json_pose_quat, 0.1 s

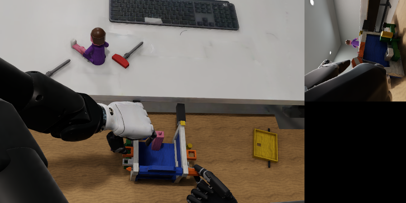R 343 -23 -20, 85 49 17, 19 2 -98, 19, tips -22 94 166, -23 135 174, -27 102 120, -46 104 116, -64 103 111. L 354 126 48, -5 -14 -99, 41 -90 11, 43, tips -6 85 166, -5 146 176, 7 99 121, 26 105 118, 44 109 116. Camera 8 192 713, 57 -13 -81, -2 -99 14
{"right": {"position": [0.343, -0.023, -0.020], "rotation": [0.647, -0.568, 0.301, -0.410], "gripper": 0.019, "thumb": [-0.022, 0.094, 0.166], "index": [-0.023, 0.135, 0.174], "middle": [-0.027, 0.102, 0.120], "ring": [-0.046, 0.104, 0.116], "little": [-0.064, 0.103, 0.111]}, "left": {"position": [0.354, 0.126, 0.048], "rotation": [0.066, 0.975, 0.208, -0.038], "gripper": 0.043, "thumb": [-0.006, 0.085, 0.166], "index": [-0.005, 0.146, 0.176], "middle": [0.007, 0.099, 0.121], "ring": [0.026, 0.105, 0.118], "little": [0.044, 0.109, 0.116]}}

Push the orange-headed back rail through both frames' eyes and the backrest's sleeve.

{"right": {"position": [0.339, -0.025, -0.025], "rotation": [0.663, -0.540, 0.254, -0.452], "gripper": 0.025, "thumb": [-0.022, 0.093, 0.166]}, "left": {"position": [0.364, 0.151, 0.047], "rotation": [0.091, 0.954, 0.283, -0.039], "gripper": 0.041, "middle": [0.007, 0.099, 0.122]}}
